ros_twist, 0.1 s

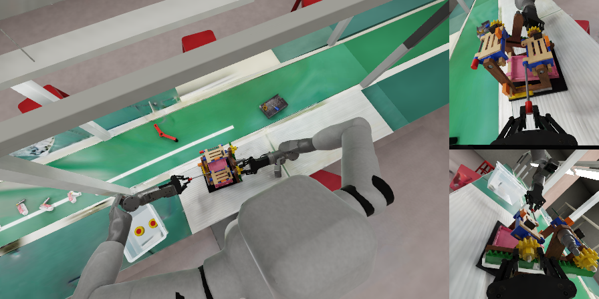R 256 -64 81, 13 99 0, 71 -9 70, 29. L 321 188 101, 2 -88 -47, -95 12 -27, 12. Camera 129 95 1014, 26 -13 -96, -45 -89 0

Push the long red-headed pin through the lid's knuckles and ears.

right_twist: {linear: {x: 0.000, y: 0.000, z: 0.000}, angular: {x: 0.00, y: 0.00, z: 0.00}}
right_gripper: {position: 0.029}
left_twist: {linear: {x: -0.001, y: -0.014, z: -0.005}, angular: {x: 0.00, y: 0.00, z: 0.00}}
left_gripper: {position: 0.008}
